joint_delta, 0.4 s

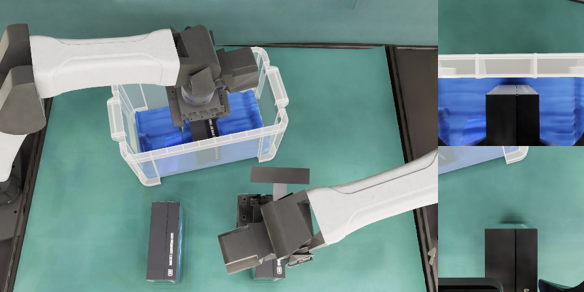R joints 30 125 105 -75 19 108, -104 -66 66, 33 3 -94, -1 -100 -3, 74. L joints 2 127 112 -76 -20 -87, 137 66 84, 33 10 -94, 24 -97 -2, 60. Camera -213 19 806, 38 1 -93, 2 -100 0

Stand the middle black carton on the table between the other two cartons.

R510419553385506506501 L500490497505503499483
